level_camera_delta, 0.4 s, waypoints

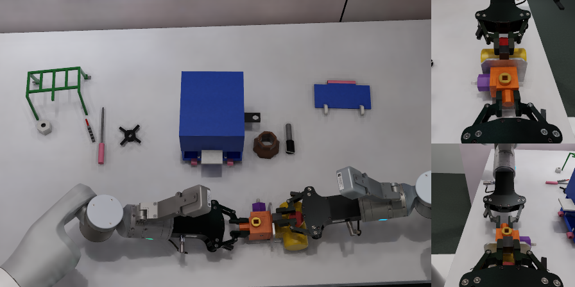R 119 954 333, -96 26 -5, -6 0 100, 14. L 46 989 325, 94 35 6, 6 1 -100, 16. Camera 1039, 0 89 45, 100 0 0

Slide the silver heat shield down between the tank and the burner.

R500503500500500501486 L500500500500500500484
